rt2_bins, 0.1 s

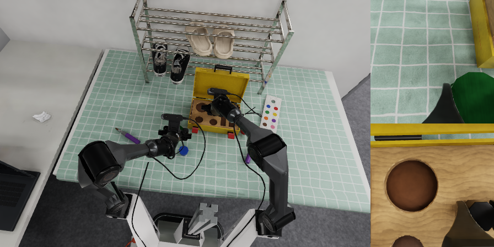R 456 -64 62, 41 -2 -91, -5 -100 0, 26. L 324 104 84, 68 -5 -73, -4 -100 3, 55. Camera -117 40 910, 50 3 -87, 11 -99 3

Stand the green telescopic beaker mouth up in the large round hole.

0 128 128 129 128 128 128 255 128 128 130 128 128 128 218
